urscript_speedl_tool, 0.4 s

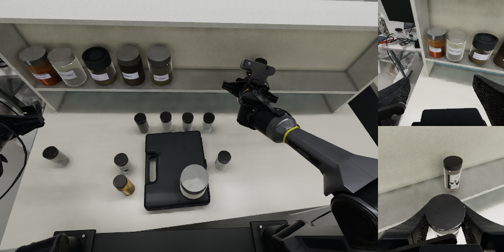R 211 458 435, 26 50 82, 95 3 -32, 41. L -410 385 265, -27 41 87, 96 -1 29, 96. Camera 694, 3 86 52, 100 -3 0

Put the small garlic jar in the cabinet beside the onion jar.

speedl(in_tool([0.042, -0.070, 0.099, -0.06, 0.03, 0.01]), a=5) # right
rq_move(255) # right
speedl(in_tool([0.000, 0.000, 0.000, 0.00, 0.00, 0.00]), a=5) # left
rq_move(8) # left
